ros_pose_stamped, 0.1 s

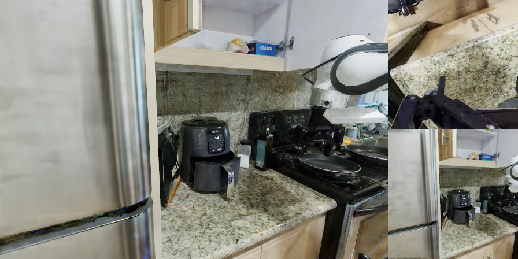R 307 54 277, 12 -4 -99, 30 95 -1, 87. Camera -61 617 487, 91 -36 -22, -37 -93 0
pose: {position: {x: 0.3066, y: 0.0540, z: 0.2771}, orientation: {x: 0.154, y: 0.986, z: -0.013, w: 0.062}}
gripper: {position: 0.0875}

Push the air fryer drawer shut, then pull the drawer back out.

pose: {position: {x: 0.3171, y: 0.0617, z: 0.2742}, orientation: {x: 0.146, y: 0.987, z: -0.013, w: 0.069}}
